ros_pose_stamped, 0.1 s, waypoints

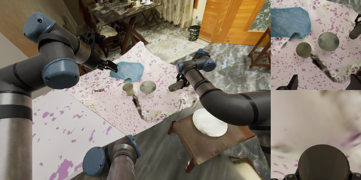R 738 55 25, -37 36 -86, -70 -71 1, 67. L 378 366 459, 49 0 -87, 1 -100 0, 87. Camera 70 2 785, 51 41 -75, 41 -89 -20
right_pose: {position: {x: 0.7378, y: 0.0549, z: 0.0253}, orientation: {x: -0.892, y: 0.365, z: 0.249, w: 0.099}}
right_gripper: {position: 0.0667}
left_pose: {position: {x: 0.3785, y: 0.3660, z: 0.4589}, orientation: {x: 0.967, y: 0.004, z: 0.254, w: 0.000}}
left_gripper: {position: 0.0875}

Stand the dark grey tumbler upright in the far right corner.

right_pose: {position: {x: 0.7385, y: 0.0564, z: 0.0350}, orientation: {x: -0.892, y: 0.367, z: 0.247, w: 0.093}}
right_gripper: {position: 0.0268}
